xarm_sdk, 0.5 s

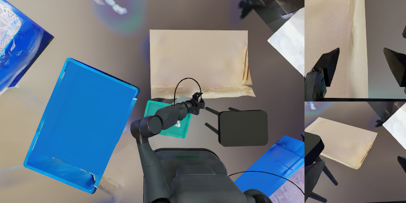R 295 -584 542, 73 38 -57, 46 -89 0, 101. L 433 -108 161, 23 -64 -73, -96 0 -29, 64. Camera 548 275 1615, -10 -3 -99, 0 -100 3
right.set_servo_cartesian([295.1, -583.5, 541.8, -179.8, -55.5, 27.0])
right.set_gripper_position(850)
left.set_servo_cartesian([432.9, -108.5, 160.5, -158.2, -37.7, -103.8])
left.set_gripper_position(533)

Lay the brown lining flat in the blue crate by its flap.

left.set_servo_cartesian([440.0, -125.6, 138.6, -158.1, -37.5, -103.7])
left.set_gripper_position(534)
